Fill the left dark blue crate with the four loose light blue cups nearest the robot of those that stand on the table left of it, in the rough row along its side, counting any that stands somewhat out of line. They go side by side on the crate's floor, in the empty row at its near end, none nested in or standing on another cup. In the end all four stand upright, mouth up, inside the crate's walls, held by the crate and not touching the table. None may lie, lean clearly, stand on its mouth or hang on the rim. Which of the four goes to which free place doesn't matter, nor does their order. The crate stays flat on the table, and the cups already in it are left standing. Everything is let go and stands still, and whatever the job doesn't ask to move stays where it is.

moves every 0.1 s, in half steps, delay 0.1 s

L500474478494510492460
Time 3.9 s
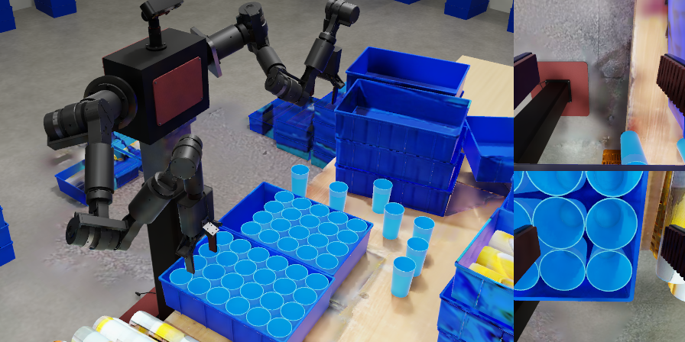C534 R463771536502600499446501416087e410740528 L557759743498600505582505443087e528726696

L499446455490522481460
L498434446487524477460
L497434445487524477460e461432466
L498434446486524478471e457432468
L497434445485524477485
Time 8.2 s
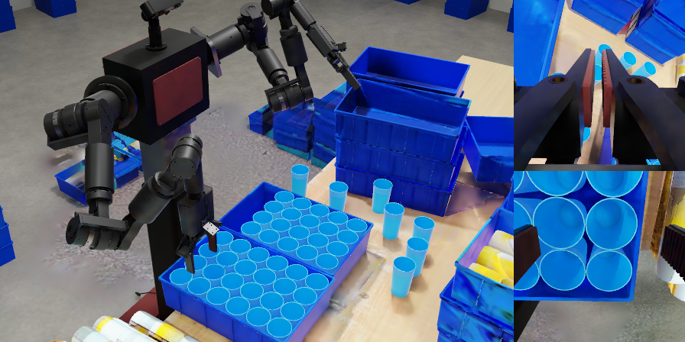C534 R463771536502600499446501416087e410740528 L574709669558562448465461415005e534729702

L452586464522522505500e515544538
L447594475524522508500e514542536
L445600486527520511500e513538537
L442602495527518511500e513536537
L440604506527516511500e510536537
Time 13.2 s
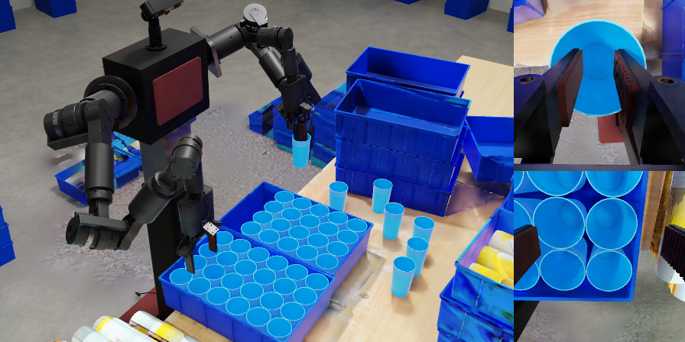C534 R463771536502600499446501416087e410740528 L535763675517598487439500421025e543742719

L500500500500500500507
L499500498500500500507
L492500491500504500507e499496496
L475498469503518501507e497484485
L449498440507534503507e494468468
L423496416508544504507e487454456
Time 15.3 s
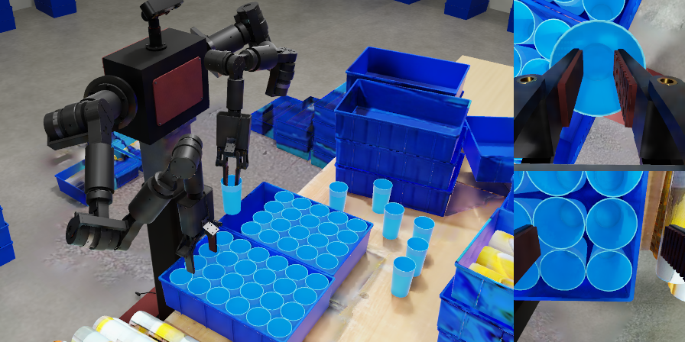C534 R463771536502600499446501416087e410740528 L478758604495598479402499518025e519694690

L500500500500500500507
L500500500500500500507
L503540493500500500507e506522501
L507632486500498500507e509572506
L503700493500498500507e510608512
L494672506501502502507e507592514
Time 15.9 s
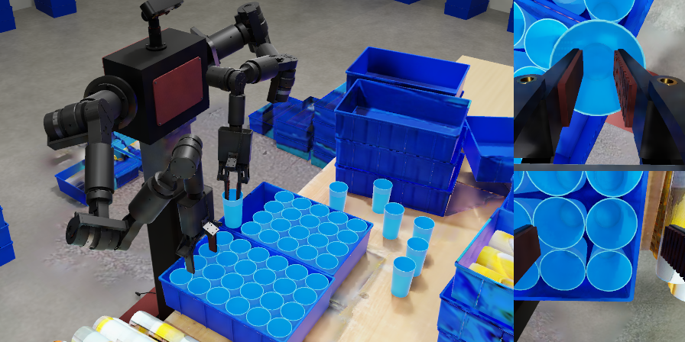C534 R463771536502600499446501416087e410740528 L479775601495597478401499517025e520700690

L494580509503502501507e500544507
L498518504500500500507
L498500501500500500507
L498500501500500500507
L500500500500500500507
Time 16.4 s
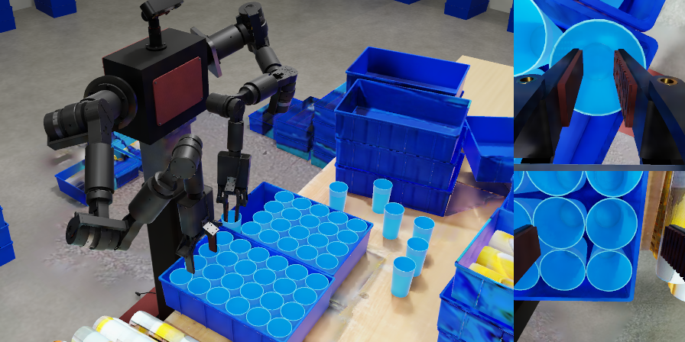C534 R463771536502600499446501416087e410740528 L477792603494598479402498518025e520711692

L503508501500500500507e501504502
L507524500500500500507e505512504
L508530502500500500507e506516506
L506516501500500500507e505510504
L503504501500500500507
L500500500500500500507
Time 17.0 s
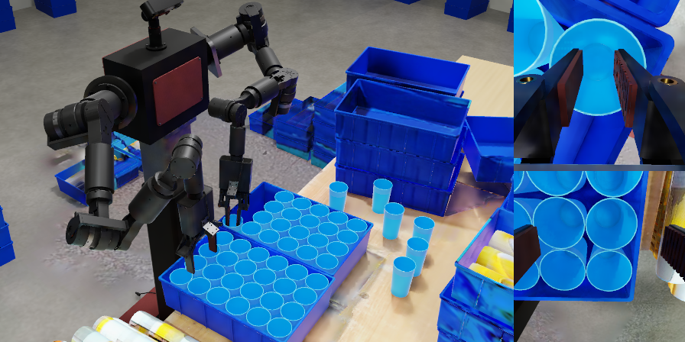C534 R463771536502600499446501416087e410740528 L478795603494598479402498518025e521713693

L500500500500500500507
L501500502500500500507
L501500502500500500496
hold
hold
hold
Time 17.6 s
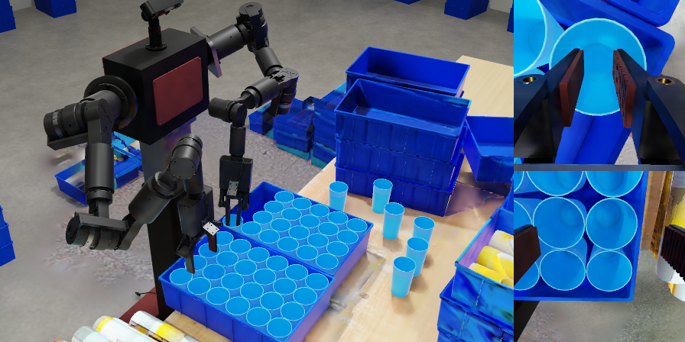C534 R463771536502600499446501416087e410740528 L478795603494598479402498518023e521713693

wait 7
L499490498500500500486
L500480500500500500486
L500442507500500500493
L503406512
L502436506e516450499
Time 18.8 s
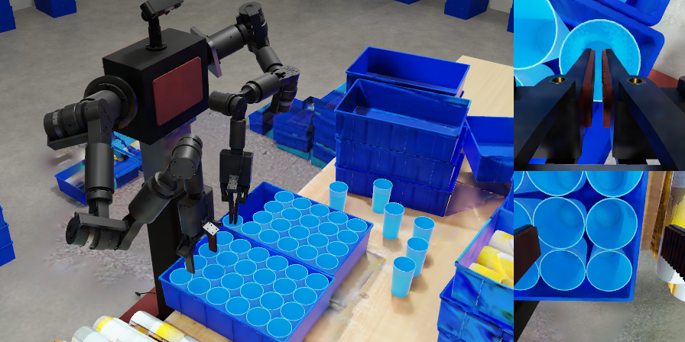C534 R463771536502600499446501416087e410740528 L479788604495598479402498518006e522710692

L502480499e509472499
L504498499
hold
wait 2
L507498500500496500500e504498502
L526494500499490498500e516492506
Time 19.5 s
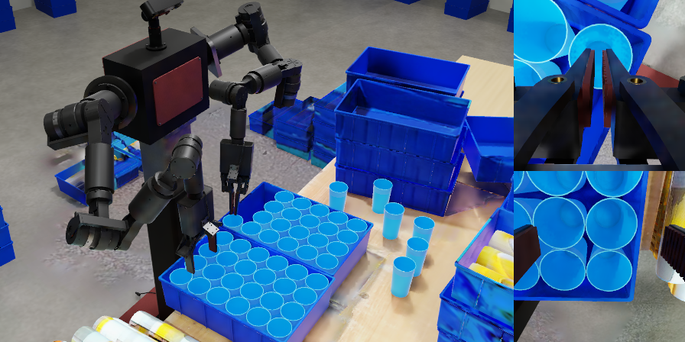C534 R463771536502600499446501416087e410740528 L480782604495598479402499517006e525704693

L553490501496482498500e533486514
L582486504495474496500e550480522
L606486512495468496500e561474531
L623486520495462496500e571470539
L636488532497458495500e575466549
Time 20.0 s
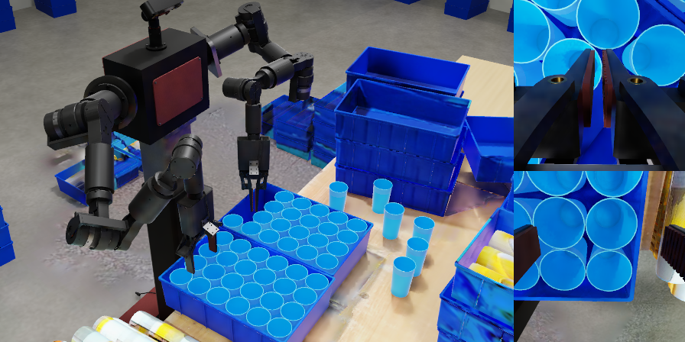C534 R463771536502600499446501416087e410740528 L495780605501597475400500497006e534700697

L642492545497454495500e578464556
L645496560495450496500e580464567
L642502574496450498500e578464575
L635506586499450498500e571464578
L627510594499450498500e563468581
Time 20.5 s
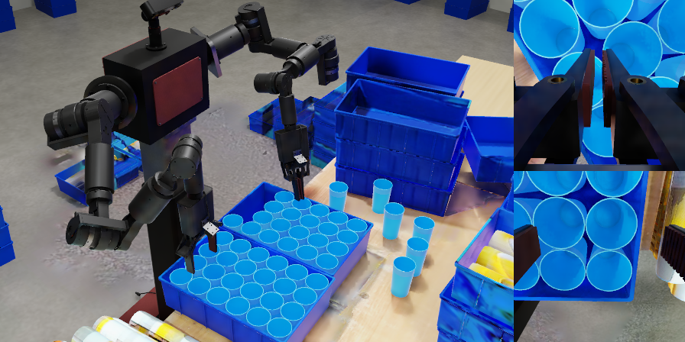C534 R463771536502600499446501416087e410740528 L534779621516596476414502449006e555691714

L610514598498454501500e556472581
L594516599499458503500e547476579
L577514591501462502500e535480568
L558514577501468502500e526484554
L539510558501478502500e519488543
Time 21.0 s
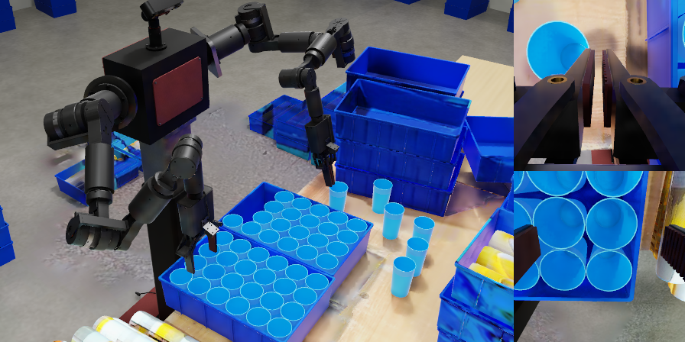C534 R463771536502600499446501416087e410740528 L558783645523596484442501419006e567684732

L523506535501488502500e510494527
L509502513e505498511
hold
hold
hold
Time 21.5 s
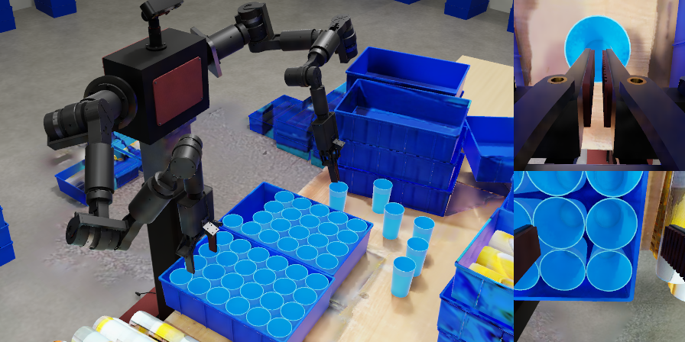C534 R463771536502600499446501416087e410740528 L562784651523596487448501414006e569684737

hold
L508526494e501514497
L523574485e501542490
L526586488e501548490
L511546498e499526496
L501512502
L500500500
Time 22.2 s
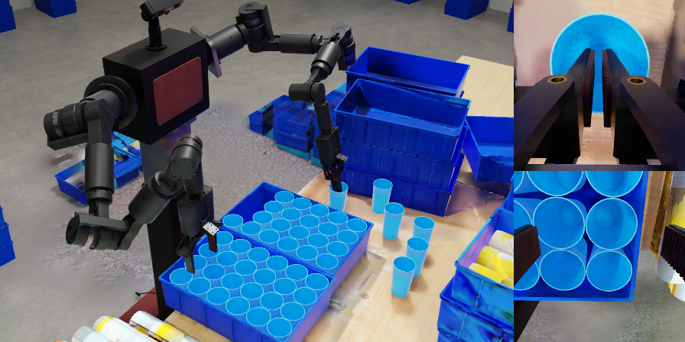C534 R463771536502600499446501416087e410740528 L566797650523596487449501414006e569690736

hold
hold
L502500499500502500526
L502500499500502500526
L500500500500500500517
L500500500500500500507
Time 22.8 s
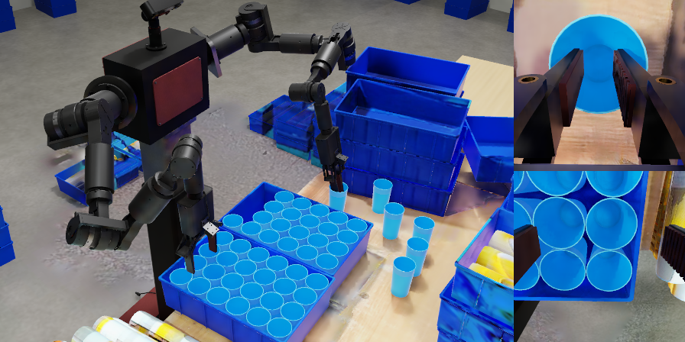C534 R463771536502600499446501416087e410740528 L566797650523596487448501415024e569690736

L500500500500500500507
L500500500500500500507
L500494500500500500507
L500486500500500500507
L499458498500500500507
L499430498499500498507
L501404497497500499507
L502388499498500501507
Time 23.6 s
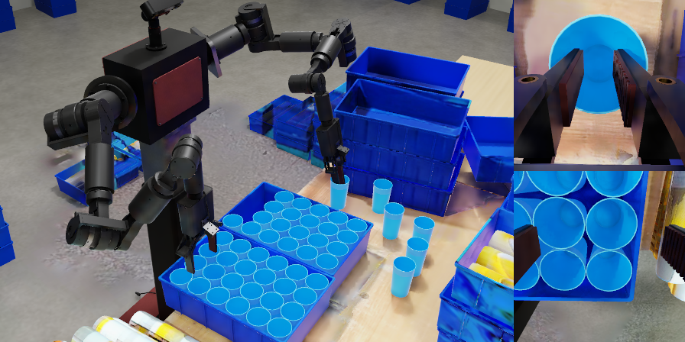C534 R463771536502600499446501416087e410740528 L566786649524596486448501414024e569685737

L501386497500498500507
L501388497499498498507
L499436498497500499507
L498482497498500501507
L500500500500500500507
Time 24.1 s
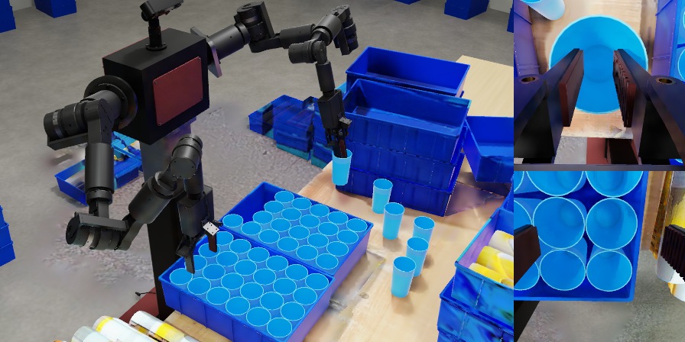C534 R463771536502600499446501416087e410740528 L566762649524596485448500414024e568675738

L500500500500500500507
L500500500500500500507
L500500500500500500507
L487498487500508500507e495500489
L447496456502526499507e482502462
L392496420502546499507e465506429
L341498397500564500507e450510406
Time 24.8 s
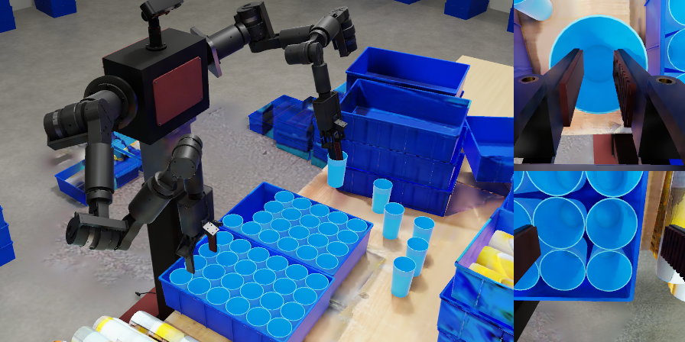C534 R463771536502600499446501416087e410740528 L558763643522596484437501422024e565676733

L300500392500576500507e433514395
L276502403501578502507e420518393
L270506424501576502507e413522401
L288508448499568503507e417522418
L330508471499552503507e433518441
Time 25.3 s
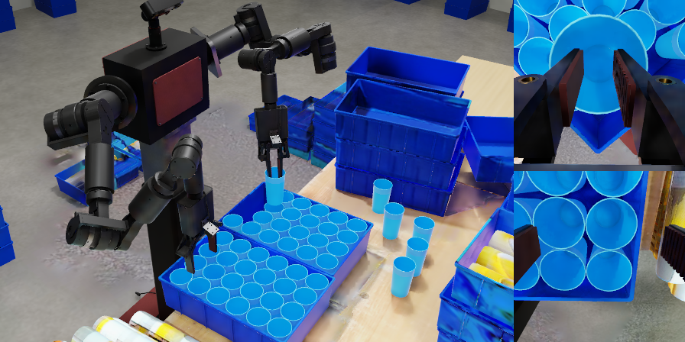C534 R463771536502600499446501416087e410740528 L511763621508596475403501475024e549680710

L394506488500530500507e455512465
L457504497500512500507e481506486
L490502499500502500507
L500500500500500500507
L500500500500500500507
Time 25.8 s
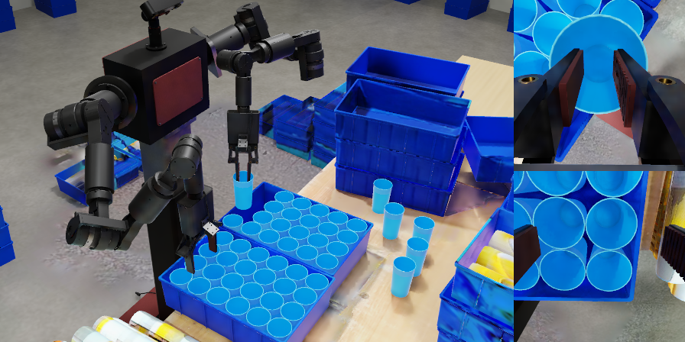C534 R463771536502600499446501416087e410740528 L486764617500596473400500501024e539682701

L500498500500500500507
L507556493500500500507e504530499
L514664488500498500507e509586496
L507690503503500501507e509598499
L499604513503502501507e504552502
L499522506500500500507
L498500501500500500507
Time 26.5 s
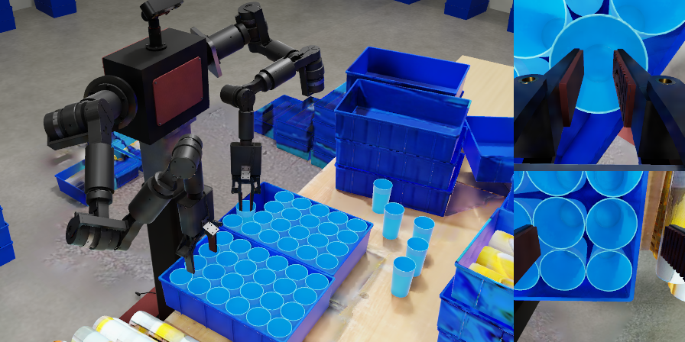C534 R463771536502600499446501416087e410740528 L488792616500596474400500501024e541697701

L500500500500500500507
L500500500500500500507
L498508501500500500507e500504500
L497526499500500500507e499514498
L496530501500500500507e497516499
L498518504500500500507e500508500
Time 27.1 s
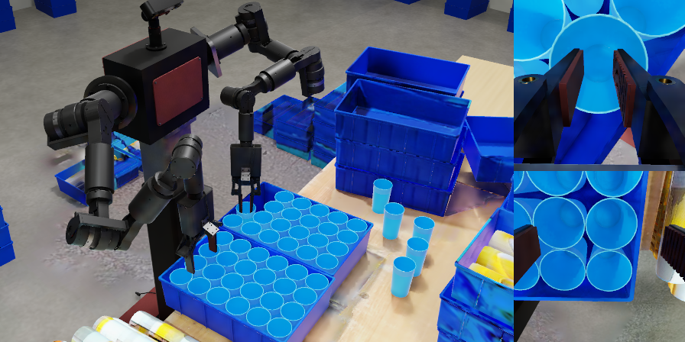C534 R463771536502600499446501416087e410740528 L488793616500596473400500501024e541697701

L499504503500500500507
L500500500500500500507
L500500500500500500507
L500500500500500500507
L500500500500500500496
hold
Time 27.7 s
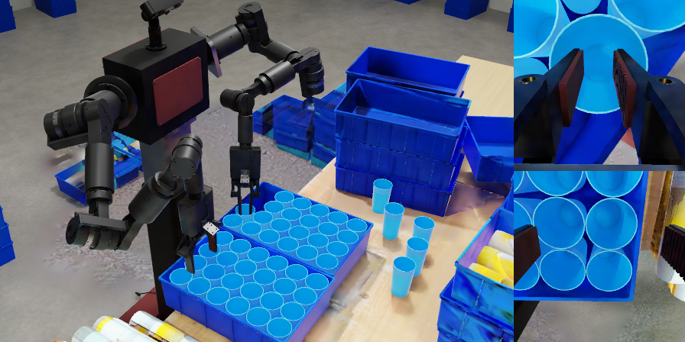C534 R463771536502600499446501416087e410740528 L488795616500596473400500501024e540699701

hold
hold
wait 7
L501492502500500500487
L499482503500500500487
L500444512500500500493
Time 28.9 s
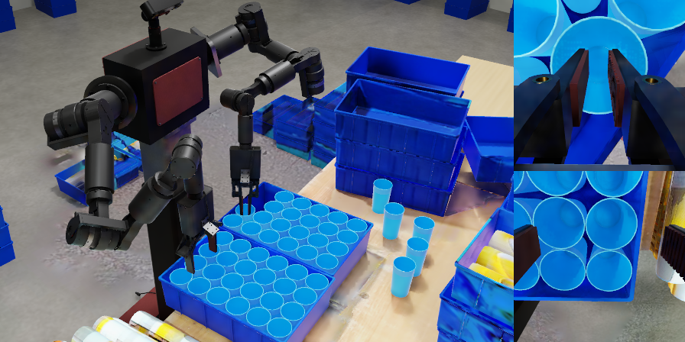C534 R463771536502600499446501416087e410740528 L488795616500596473400500501010e541698701

L499406517
L525406517
L552420516
L564426518
L563430519
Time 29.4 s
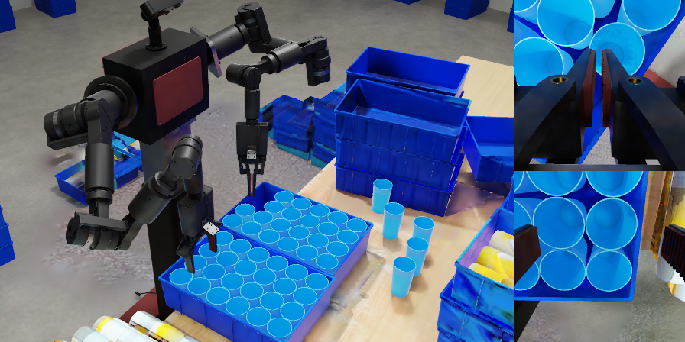C534 R463771536502600499446501416087e410740528 L495775621500596473400500501005e546689706

L537458509
L511488502
hold
hold
hold
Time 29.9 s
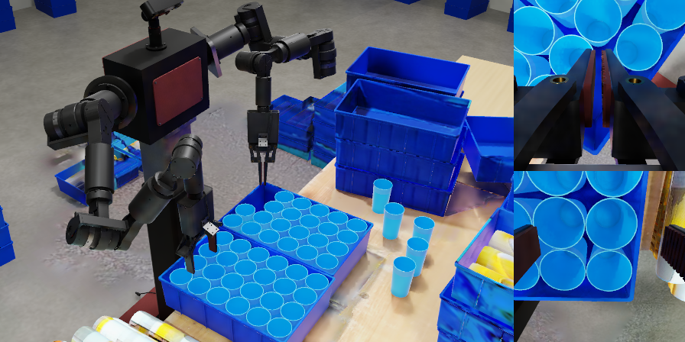C534 R463771536502600499446501416087e410740528 L501767622500596472400500500005e551685710

L506502501503496501500e499500498
L524512501506484501500e496498498
L550526503507470500500e496498498
L577536507512456500500e496498498
L596540511513444498500e494496494
L615542515515432497500e494496494
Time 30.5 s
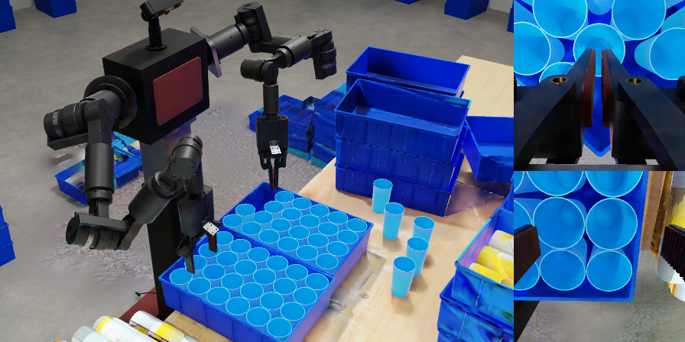C534 R463771536502600499446501416087e410740528 L513773624506598480404501473005e550685709

L630542522514424496500e491496494
L640536530512418492500e494496494
L645528538509414489500e494496494
L647518542506410487500e494496494
L645508546502412484500e494496494
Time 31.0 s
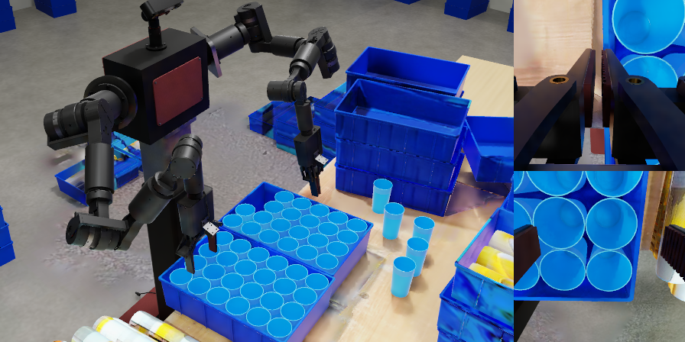C534 R463771536502600499446501416087e410740528 L545782630518598499443510419005e548684708

L640498549499414484500e495496496
L631488550496418483500e494498494
L617482547495424482500e494498494
L605478543492432481500e494500494
L587476538493442483500e498500497
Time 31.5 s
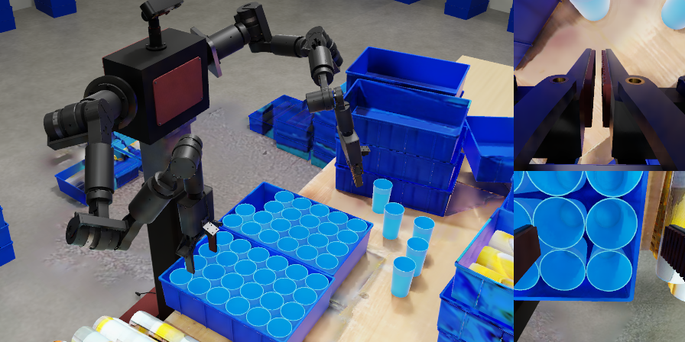C534 R463771536502600499446501416087e410740528 L583781644527595517528509404005e547683706

L569476531494454487500e495500496
L551480524493466490500e500498500
L529488512496482493500e501498502
L511496505499494496500e499500498
hold
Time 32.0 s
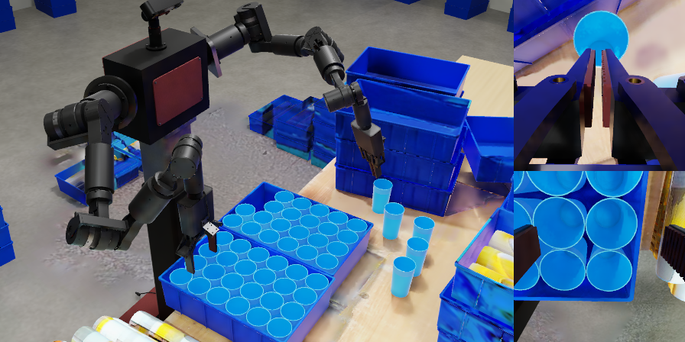C534 R463771536502600499446501416087e410740528 L596777650530593522557501418005e546683706

hold
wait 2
L519540507e506524501
L550616525e518566505
L555632536e520574508
L526570526e508540504
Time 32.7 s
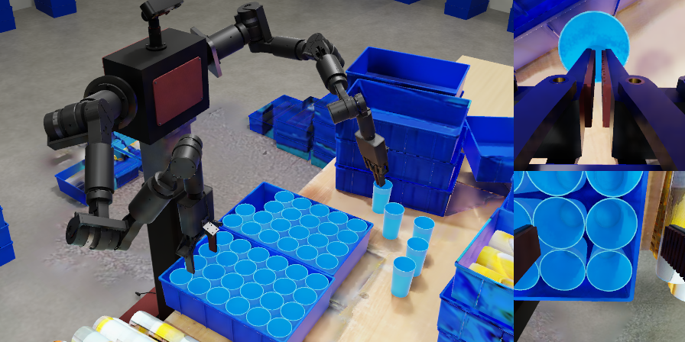C534 R463771536502600499446501416087e410740528 L602791653530593522558500418005e548689706

L506516508
hold
hold
hold
hold
L500500500501500502528
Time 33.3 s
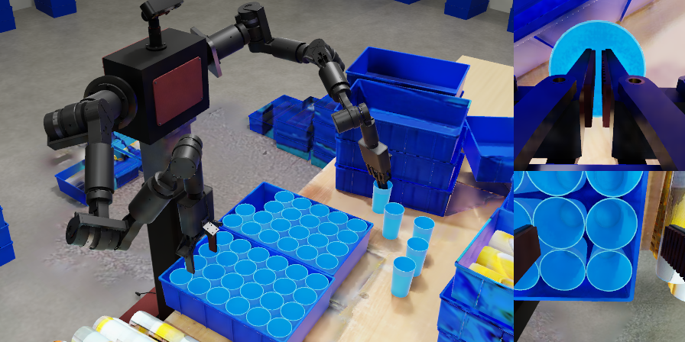C534 R463771536502600499446501416087e410740528 L605796655530593522558501419005e549694707

L500500500500500500528
L500500500500498500518
L498500501501500502508
L498502501498498501508e504498502
L500500500500500500508
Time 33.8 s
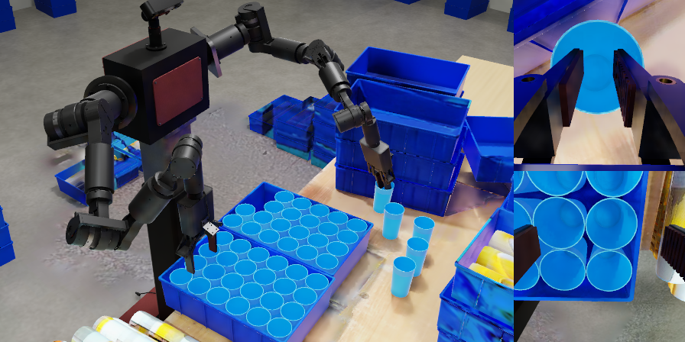C534 R463771536502600499446501416087e410740528 L606795655531593522559500419024e549694707

L500494500500500500508
L500486500500500500508
L494456499500500500508
L489430498500500500508
L476406492500500500508
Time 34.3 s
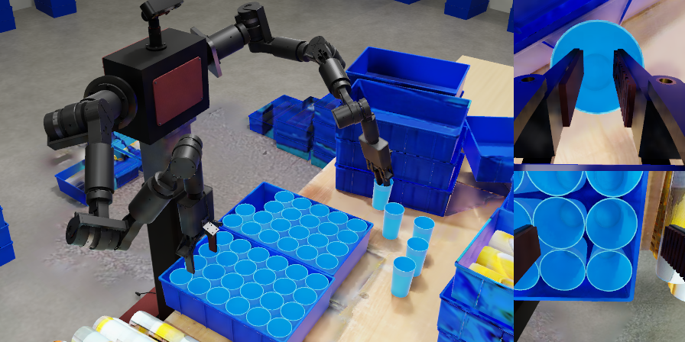C534 R463771536502600499446501416087e410740528 L604790655530593523558501419024e549690708

L466394489500500500508
L457402485497500499508
L450414485497500499508
L448418486500502500508
L448420486500500500508
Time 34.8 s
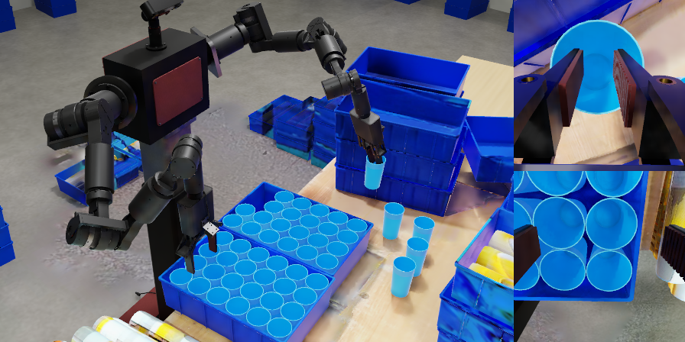C534 R463771536502600499446501416087e410740528 L594766653530593522559500419024e547675709

L447420485500500500508
L446420483500500500508
L469452489499500498508
L492486496497500499508
L500498500500500500508
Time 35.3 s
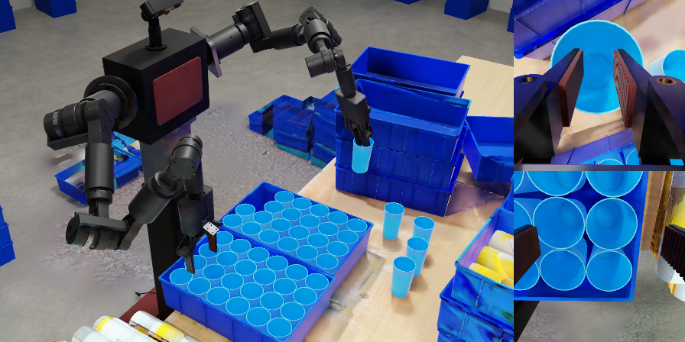C534 R463771536502600499446501416087e410740528 L582749649531593522558500419025e541667707

L500498500500500500508
L500500500500500500508
L501500502500500500508
L500498500500500500508
L500500500500500500508
L500500500500500500508
L498500497501504502508e500500500
L490506485499516503508e501496502
L479514468499532503508e504490507
L464520457501548504508e504490509
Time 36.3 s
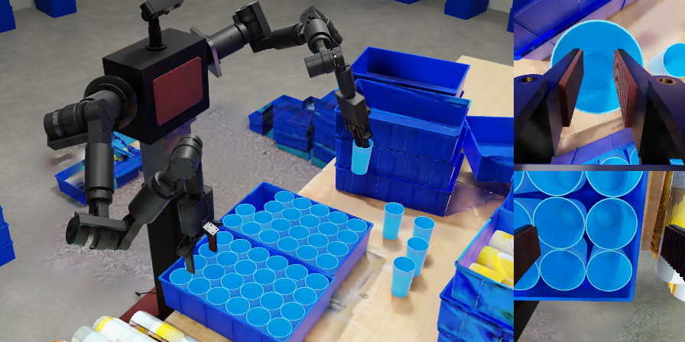C534 R463771536502600499446501416087e410740528 L582750649531593521555501416025e542667708

L448520446500560507508e505484511
L432524440500572507508e504482514
L412524436499580506508e505480516
L393524439499586506508e507480517
L375520446498590504508e505478518
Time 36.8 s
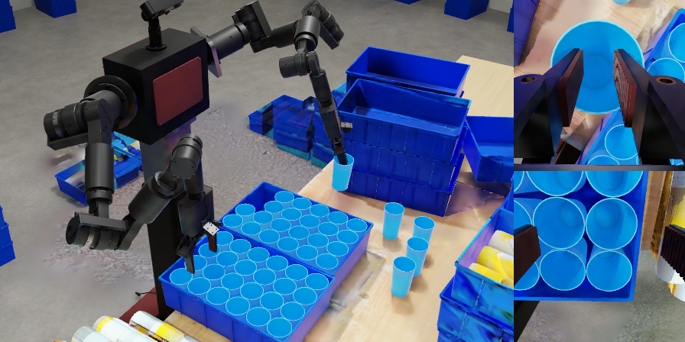C534 R463771536502600499446501416087e410740528 L566757634532595502495503400025e543662711

L360518455498592504508e506478520
L349516470495592503508e506480520
L345512487495588503508e508480523
L349508504494584502507e506480520
L357504515494576502507e506482520
